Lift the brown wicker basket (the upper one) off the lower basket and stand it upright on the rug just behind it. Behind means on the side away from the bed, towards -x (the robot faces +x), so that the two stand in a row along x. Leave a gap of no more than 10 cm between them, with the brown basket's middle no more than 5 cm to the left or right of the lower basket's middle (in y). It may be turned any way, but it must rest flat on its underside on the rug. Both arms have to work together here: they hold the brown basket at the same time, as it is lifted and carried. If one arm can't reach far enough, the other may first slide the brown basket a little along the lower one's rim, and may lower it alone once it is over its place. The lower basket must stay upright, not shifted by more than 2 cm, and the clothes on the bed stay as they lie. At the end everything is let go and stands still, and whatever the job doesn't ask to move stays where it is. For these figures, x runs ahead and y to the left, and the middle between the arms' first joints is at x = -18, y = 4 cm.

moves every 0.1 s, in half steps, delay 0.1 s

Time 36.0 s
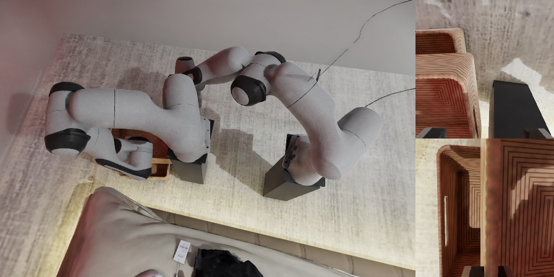C569 R409813334511599510504490599005e396662322 L463797391490587451599506490057e539673361

R493498509495512497496 L470552478
R494498503495508497496 L473554486502498500506
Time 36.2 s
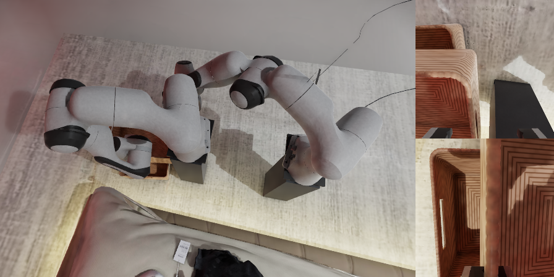C569 R409812335511599509506490599005e396661324 L462801389490586451599506490051e538677360

R496498501495506497496 L476548492
R498500498495506497496 L477544494
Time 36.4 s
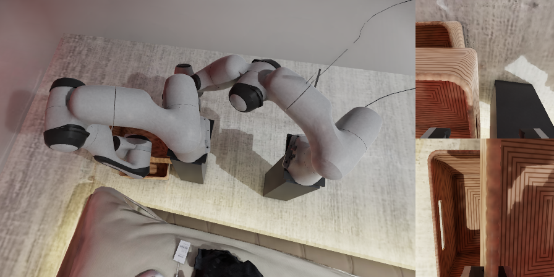C569 R408812335511599509507490599005e396661324 L461805388490586451599506490052e538681359

R498500498495504497496 L477538496
R498500498495504497496 L479530497
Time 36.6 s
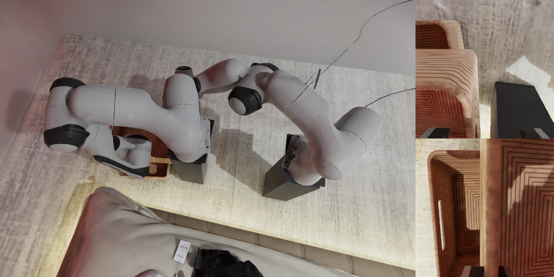C569 R408812335512599509507490599005e396661324 L461808387489586451599506490052e538685359

L479524497
L481520497
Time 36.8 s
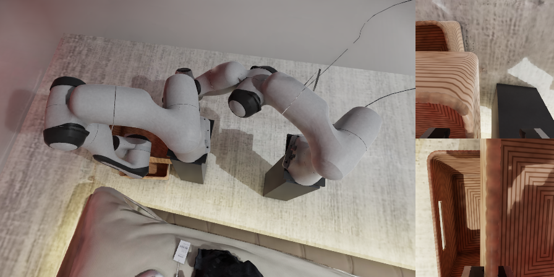C569 R408812335512599508509491599005e396661326 L461810387489586451599507489052e538687358

L483516497502496500495
L483516495502496500495
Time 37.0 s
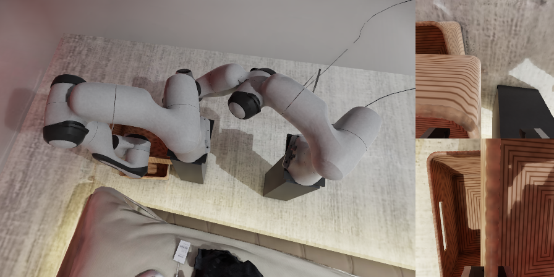C569 R408812335513599507510491599005e396660327 L460811387489587451599507489052e538689358

L485516494
L485512494502496500506
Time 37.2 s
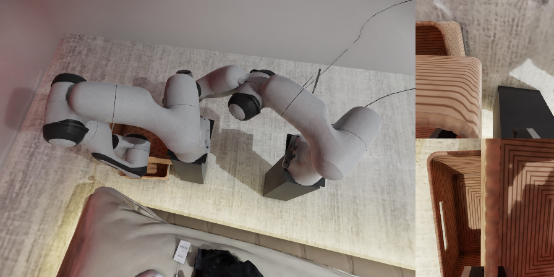C569 R408812335513599507510492599005e396660327 L460813387488587451599507489045e538691357

L485506496
L485500496
